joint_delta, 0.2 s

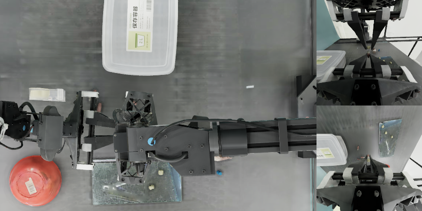R joints 3 23 -11 1 77 -171, -31 3 148, -1 2 -100, -99 10 1, 10. L joints -3 28 52 1 -79 0, -29 15 106, -7 -100 -1, -100 7 0, 7. Camera 16 12 859, 1 -8 -100, 0 -100 8

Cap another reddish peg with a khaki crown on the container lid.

R501501496499500503490 L496501503495496503493
